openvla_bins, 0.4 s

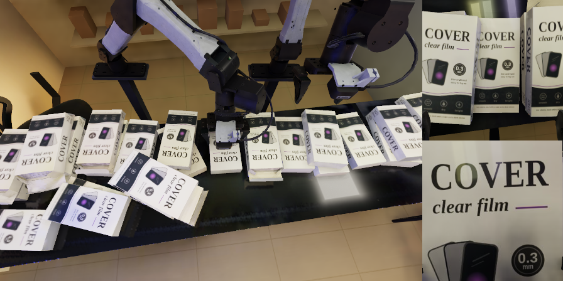R 41 2 621, 1 76 65, -100 4 -3, 93. L 268 -105 488, -1 75 66, -100 0 -1, 98. Camera 583, 1 -45 -89

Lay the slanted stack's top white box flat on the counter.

128 128 127 128 128 128 255 128 128 128 128 128 128 255
